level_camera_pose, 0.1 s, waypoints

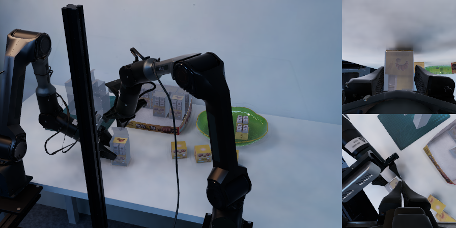R -154 680 1055, -25 93 27, 76 1 65, 0. L -177 761 1033, 86 49 -16, 18 1 98, 47. Camera 803, 0 52 86, 100 0 0
R462670514475593527576501565000 L456690508586549484518501598047

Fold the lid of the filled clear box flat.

R460672508475592529577500564000 L456690508586549484517501598037
